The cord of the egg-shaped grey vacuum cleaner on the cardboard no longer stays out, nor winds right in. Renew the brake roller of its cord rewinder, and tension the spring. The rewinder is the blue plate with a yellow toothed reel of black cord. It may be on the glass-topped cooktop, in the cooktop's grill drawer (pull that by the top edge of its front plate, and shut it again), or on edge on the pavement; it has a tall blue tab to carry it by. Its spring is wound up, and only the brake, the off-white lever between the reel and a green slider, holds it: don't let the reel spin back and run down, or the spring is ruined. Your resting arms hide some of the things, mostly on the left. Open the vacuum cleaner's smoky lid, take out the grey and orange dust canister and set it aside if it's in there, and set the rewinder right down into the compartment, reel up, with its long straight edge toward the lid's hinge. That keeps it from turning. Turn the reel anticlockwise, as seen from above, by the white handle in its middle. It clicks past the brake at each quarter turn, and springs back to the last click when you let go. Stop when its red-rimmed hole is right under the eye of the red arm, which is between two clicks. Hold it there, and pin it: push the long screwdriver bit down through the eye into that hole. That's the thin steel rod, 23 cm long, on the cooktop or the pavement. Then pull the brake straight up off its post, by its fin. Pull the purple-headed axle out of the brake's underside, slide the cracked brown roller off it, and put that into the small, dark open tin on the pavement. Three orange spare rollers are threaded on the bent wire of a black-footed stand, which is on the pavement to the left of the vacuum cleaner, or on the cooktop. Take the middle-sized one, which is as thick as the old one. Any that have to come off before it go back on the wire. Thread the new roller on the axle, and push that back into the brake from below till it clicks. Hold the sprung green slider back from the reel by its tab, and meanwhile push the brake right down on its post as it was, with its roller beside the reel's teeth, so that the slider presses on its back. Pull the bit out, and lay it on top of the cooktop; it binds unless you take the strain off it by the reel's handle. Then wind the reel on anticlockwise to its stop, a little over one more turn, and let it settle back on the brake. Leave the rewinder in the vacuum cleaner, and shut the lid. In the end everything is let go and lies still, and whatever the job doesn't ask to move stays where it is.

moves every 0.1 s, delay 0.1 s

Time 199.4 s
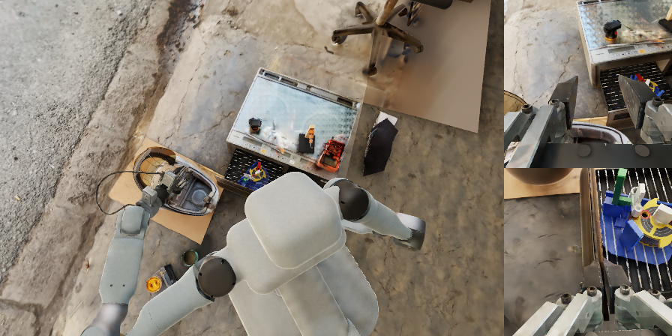C574 R510845304442577525538499593004e630748255 L433771322546558568583501444038e395704182

R498501498 L522514501496506502489
R498501498 L526520502495507504489
R498501498 L531522503495508504492
R498501498 L522515500496505502500
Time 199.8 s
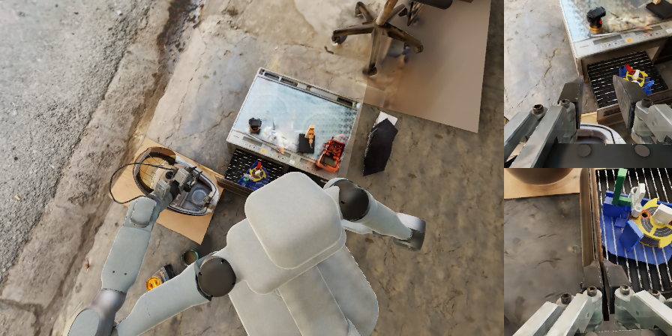C574 R510845304442577525538499593004e630748255 L442777323548563561578501437028e390702191

R498501498 L520517500496505503500
R498501498 L524522501496507504500
R498501498 L530525500495509505500
R498501498 L520518500496506503500
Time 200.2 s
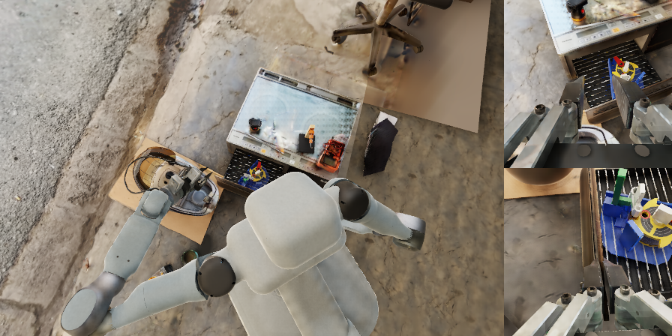C574 R510845304442577525538499593004e630748255 L453786324550570551571501429028e385700205

R498501498 L519517500496506503500
R498501498 L521523501496507505500
R498501498 L527526500495508505500
R498501498 L518519499496505503500
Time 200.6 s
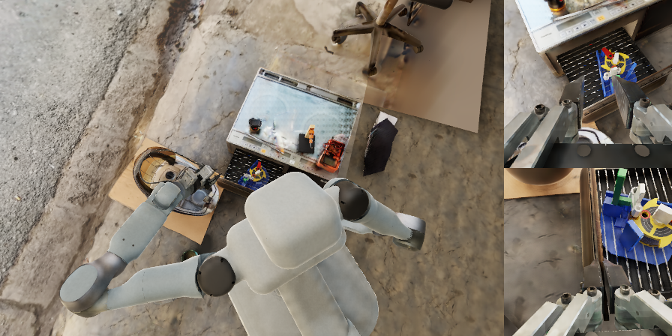C574 R510845304442577525538499593004e630748255 L462795324550576542563500423028e382699220

R498501498 L517519500497506504500
R498501498 L520524501496508506500
R498501498 L525527500495509506500
R498501498 L516519500497505504500
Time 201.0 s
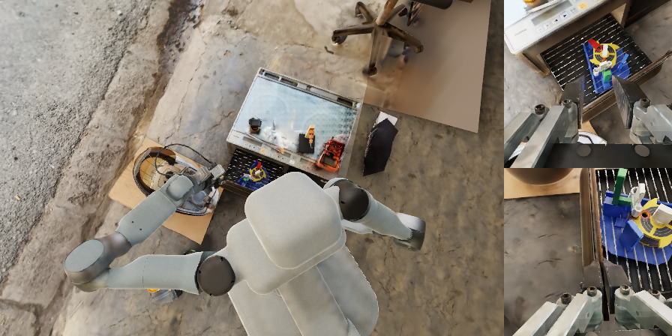C574 R510845304442577525538499593004e630748255 L470803324549581533556500417028e382699234

R498501498 L516519500497506504500
R498501498 L520525500496508506500
R498501498 L524528500496509507500
R498501498 L516519500498506504500e511496538
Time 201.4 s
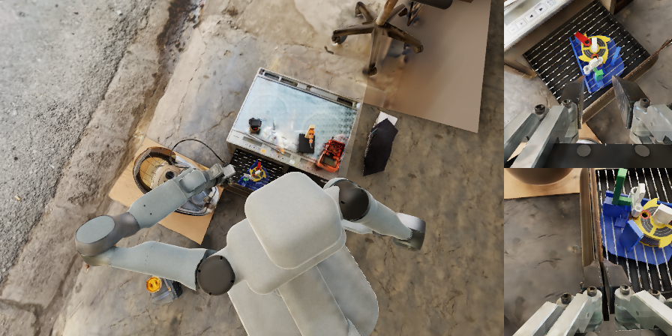C574 R510845304442577525538499593004e630748255 L478812324545586524547500412028e385700251

R498501498 L516519500498506504500e514494540
R498501498 L517524501497508507500
R498501498 L523527501496509508500
R498501498 L514518501498505505500
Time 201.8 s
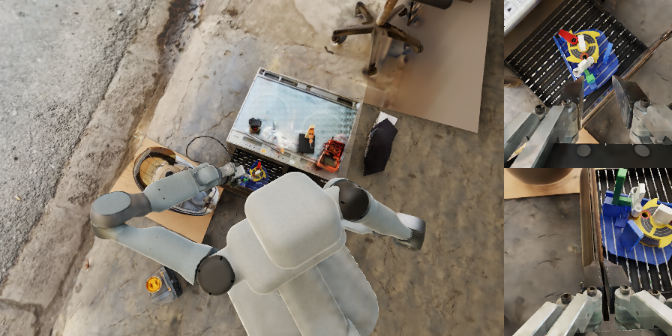C574 R510845304442577525538499593004e630748255 L486822323539591514536499407028e394700271

R498501498 L515517502499506505500e523495536
R498501498 L519523502498508507500e534494548
R498501498 L522525502498511508500
R498501498 L518526503498510508500
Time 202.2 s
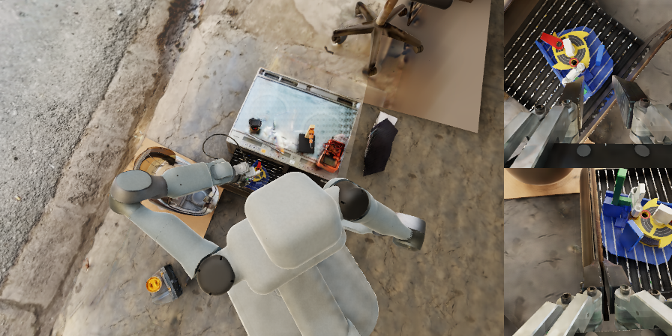C574 R510845304442577525538499593004e630748255 L494831324532595507524499403028e405701288

R498501498 L519524501498508508500
R498501498 L516520501499507506500e535503530
R498501498 L514516502499506504500e531500524
R498501498 L505511503500504504500
